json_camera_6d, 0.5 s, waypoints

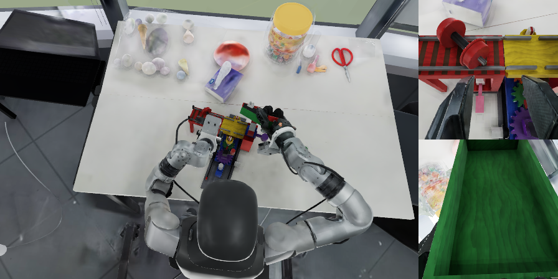R 175 -78 830, -25 -69 68, -85 -17 -49, 69. L 16 -30 941, 25 -45 86, 94 32 -11, 42. Camera 993, 2 -39 -92
{"right": {"position": [0.175, -0.078, 0.830], "rotation": [-0.454, 0.702, 0.549, -0.854, -0.167, -0.493], "gripper": 0.069}, "left": {"position": [0.016, -0.030, 0.941], "rotation": [0.222, -0.836, -0.502, 0.942, 0.316, -0.110], "gripper": 0.042}}

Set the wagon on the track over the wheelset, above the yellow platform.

{"right": {"position": [0.189, -0.085, 0.821], "rotation": [-0.464, 0.697, 0.547, -0.849, -0.175, -0.498], "gripper": 0.053}, "left": {"position": [0.012, -0.027, 0.938], "rotation": [0.216, -0.837, -0.502, 0.946, 0.306, -0.103], "gripper": 0.045}}
